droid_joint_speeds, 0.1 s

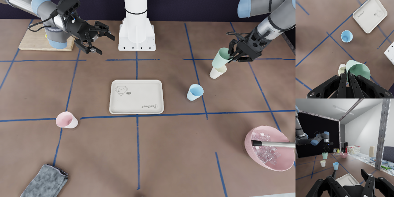R joints 21 -80 106 3 76 17, 390 -112 306, 51 84 -17, 85 -52 -1, 87. L joints -58 -91 -122 -87 -135 4, 400 458 219, -11 -10 -99, -71 -68 15, 7. Camera 807 3 704, -40 7 -91, 6 100 5

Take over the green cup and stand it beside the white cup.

[0.00, 0.00, 0.00, 0.00, 0.00, 0.00, 0.00, -0.20, 0.39, 0.21, -0.38, -0.06, 0.39, 0.99]
